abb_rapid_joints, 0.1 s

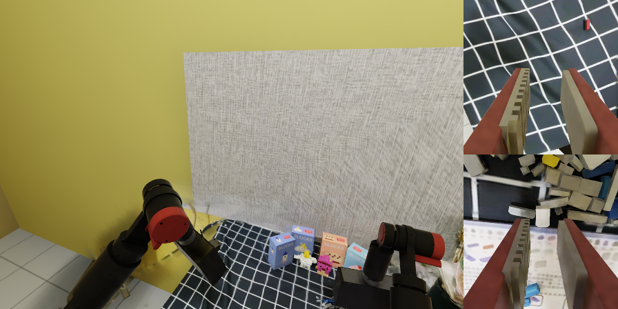R joints 136 -102 -68 -83 -29 122 -10, 466 -329 30, -1 0 -100, -23 -97 0, 15. L joints -132 -111 137 -97 -19 118 -16, 490 55 181, 24 -25 -94, -73 -68 0, 17. Torso joints 480. Base. Camera 95 1 663, 92 0 -38, 0 -100 0
T_ROB_R: MoveAbsJ [136.4,-102.1,-68.0,-82.7,-28.7,122.2,-9.9], vmax, fine, tool0;
T_ROB_R: g_MoveTo 14.8;
T_ROB_L: MoveAbsJ [-132.4,-111.1,136.9,-97.1,-18.6,118.2,-16.4], vmax, fine, tool0;
T_ROB_L: g_MoveTo 16.6;
Set_torso [479.6];
Set_base [0.0,0.0,0.0];

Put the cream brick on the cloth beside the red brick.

T_ROB_R: MoveAbsJ [135.9,-102.1,-68.0,-82.7,-28.5,121.7,-9.9], vmax, fine, tool0;
T_ROB_R: g_MoveTo 14.5;
T_ROB_L: g_MoveTo 15.0;
